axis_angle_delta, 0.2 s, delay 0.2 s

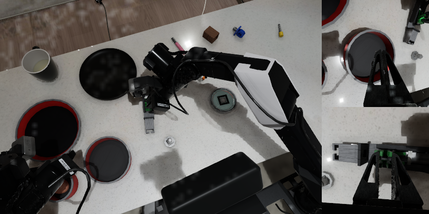R 414 -11 60, 8 50 -86, 94 -33 -11, 14. L 334 226 162, 52 -41 -75, -4 -89 46, 0. Camera 186 51 718, 29 -13 -95, -41 -91 0

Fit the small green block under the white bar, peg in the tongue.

right position: 0.1 0.3 -0.9; rotation: -0.78 0.55 -0.32 1.0; gripper: 0.0
left position: 0.0 0.0 0.0; rotation: 0.01 0.82 -0.58 0.1
